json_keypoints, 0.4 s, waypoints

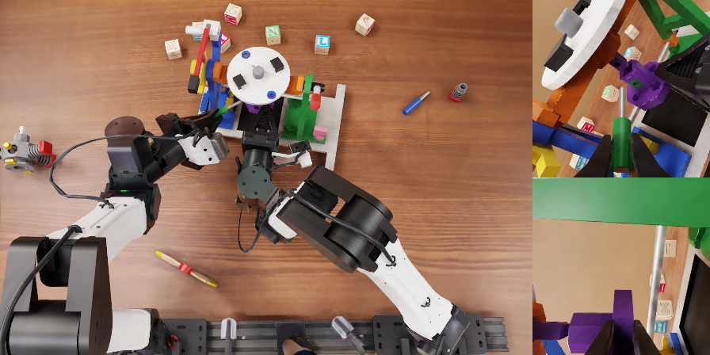R 421 37 88, 99 -17 3, 3 0 -100, 12. L 385 131 146, 68 -68 -26, -61 -33 -72, 11. Camera 37 35 886, 30 0 -95, -1 -100 -1
{"right": {"points": [302.4, 56.8, 84.4, 420.2, 36.7, 103.9, 421.1, 36.6, 71.8]}, "left": {"points": [302.7, 213.0, 177.0, 375.1, 125.8, 134.8, 394.0, 136.1, 157.3]}}

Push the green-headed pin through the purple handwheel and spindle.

{"right": {"points": [302.2, 57.5, 94.1, 420.2, 37.9, 107.5, 420.8, 37.9, 87.5]}, "left": {"points": [302.7, 212.9, 177.0, 378.5, 127.4, 138.9, 390.6, 134.1, 153.4]}}
